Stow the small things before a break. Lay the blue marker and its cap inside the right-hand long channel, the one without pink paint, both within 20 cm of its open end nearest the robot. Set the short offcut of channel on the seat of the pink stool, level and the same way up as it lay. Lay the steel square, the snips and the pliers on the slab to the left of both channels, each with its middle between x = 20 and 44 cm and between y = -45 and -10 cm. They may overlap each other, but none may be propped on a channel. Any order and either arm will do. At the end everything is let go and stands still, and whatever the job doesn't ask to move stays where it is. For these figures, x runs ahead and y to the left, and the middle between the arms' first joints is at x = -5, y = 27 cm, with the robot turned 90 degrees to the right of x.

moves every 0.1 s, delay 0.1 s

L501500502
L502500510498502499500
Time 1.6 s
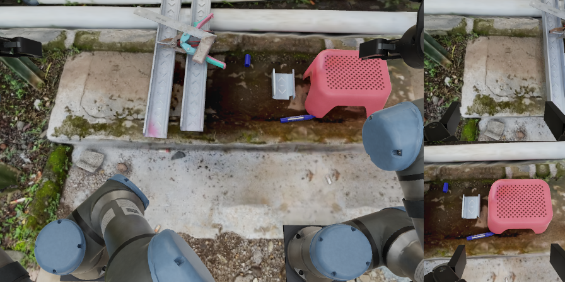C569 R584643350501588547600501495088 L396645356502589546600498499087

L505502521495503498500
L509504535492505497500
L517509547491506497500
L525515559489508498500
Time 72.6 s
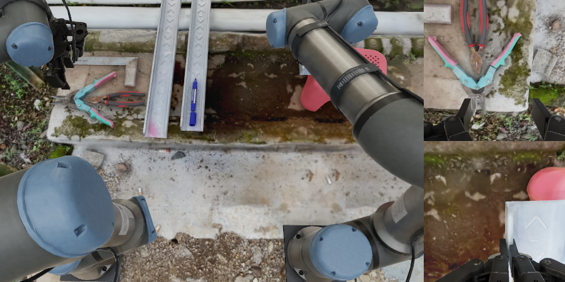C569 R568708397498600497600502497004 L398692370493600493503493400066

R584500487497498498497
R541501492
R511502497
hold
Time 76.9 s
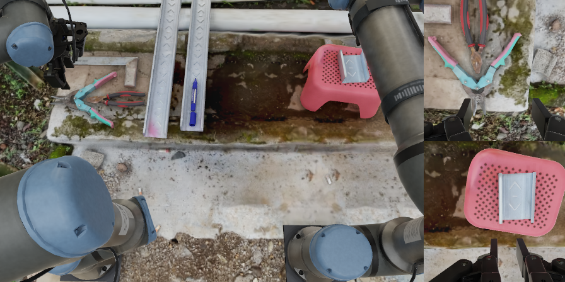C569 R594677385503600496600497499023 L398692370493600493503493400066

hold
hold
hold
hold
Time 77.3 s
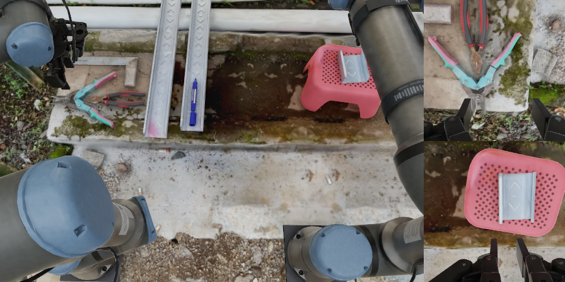C569 R594677385503600496600497499023 L398692370493600493503493400066

done
